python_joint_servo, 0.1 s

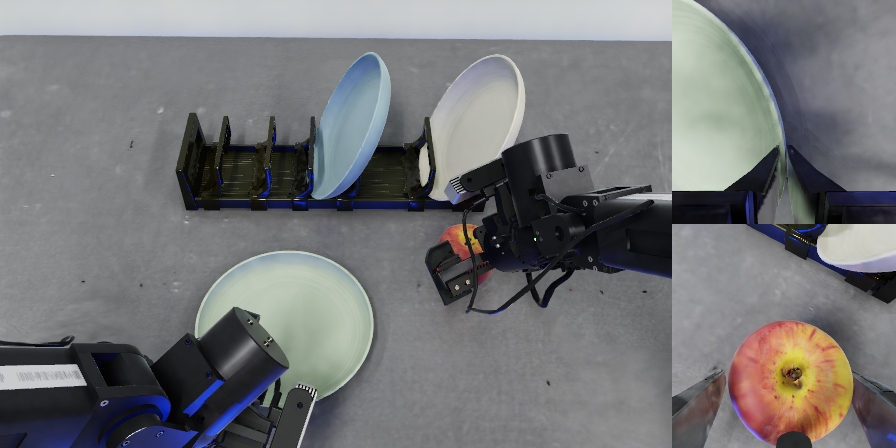R joints 17 102 58 -12 -8 -12, 403 -155 39, 47 29 -83, 52 -86 -1, 77. L joints -53 85 38 -19 -17 61, 224 88 28, 45 -15 -88, -83 30 -48, 4. Camera -40 -10 630, 64 1 -77, 2 -100 0
right.servo_j([0.289, 1.787, 1.013, -0.201, -0.141, -0.207])
right.gripper.move(0.077)
left.servo_j([-0.917, 1.476, 0.665, -0.328, -0.295, 1.064])
left.gripper.move(0.004)

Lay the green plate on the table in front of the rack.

right.servo_j([0.292, 1.787, 1.012, -0.191, -0.133, -0.201])
right.gripper.move(0.052)
left.servo_j([-0.915, 1.477, 0.655, -0.307, -0.296, 1.066])
left.gripper.move(0.020)
